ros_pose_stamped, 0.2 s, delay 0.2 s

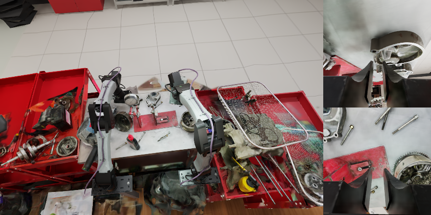R 396 -149 139, 50 -2 -87, -22 -97 -10, 21. L 487 120 36, 1 -23 -97, 97 -22 7, 16. Camera -130 -44 974, 51 -2 -86, -9 -100 -3
right_pose: {position: {x: 0.3956, y: -0.1486, z: 0.1391}, orientation: {x: -0.959, y: 0.121, z: -0.256, w: 0.021}}
right_gripper: {position: 0.0211}
left_pose: {position: {x: 0.4865, y: 0.1200, z: 0.0364}, orientation: {x: 0.777, y: 0.618, z: -0.067, w: 0.096}}
left_gripper: {position: 0.0164}

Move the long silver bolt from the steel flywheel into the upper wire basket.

right_pose: {position: {x: 0.3386, y: -0.2062, z: 0.1394}, orientation: {x: -0.936, y: 0.300, z: -0.177, w: -0.040}}
right_gripper: {position: 0.0223}
left_pose: {position: {x: 0.4783, y: 0.1552, z: 0.0936}, orientation: {x: 0.776, y: 0.619, z: -0.070, w: 0.101}}
left_gripper: {position: 0.0412}
